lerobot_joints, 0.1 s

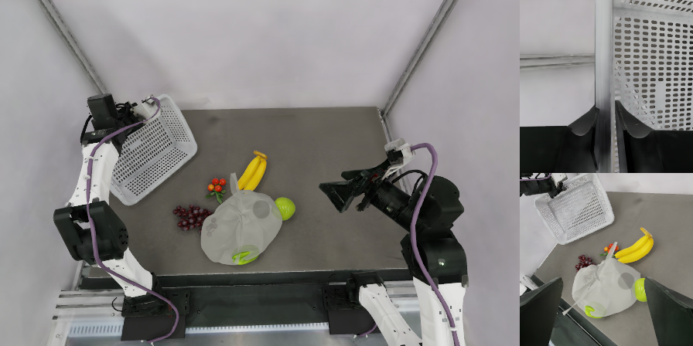R joints 4 42 71 -39 -35 19, 204 -187 409, 77 63 -14, 53 -74 -43, 87. L joints 10 104 94 -23 10 67, 531 404 248, 84 -3 -54, -49 -48 -73, 13. Camera -90 -1 969, 49 -2 -87, -3 -100 1
{"right_j1.pos": 3.7, "right_j2.pos": 41.8, "right_j3.pos": 71.5, "right_j4.pos": -38.9, "right_j5.pos": -35.2, "right_j6.pos": 19.1, "right_grip.pos": 100, "left_j1.pos": 9.9, "left_j2.pos": 104.4, "left_j3.pos": 94.3, "left_j4.pos": -22.5, "left_j5.pos": 10.0, "left_j6.pos": 67.3, "left_grip.pos": 15}

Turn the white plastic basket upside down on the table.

{"right_j1.pos": 3.7, "right_j2.pos": 41.8, "right_j3.pos": 71.5, "right_j4.pos": -38.9, "right_j5.pos": -35.2, "right_j6.pos": 19.1, "right_grip.pos": 100, "left_j1.pos": 13.5, "left_j2.pos": 103.5, "left_j3.pos": 92.9, "left_j4.pos": -13.1, "left_j5.pos": 31.0, "left_j6.pos": 82.5, "left_grip.pos": 0}
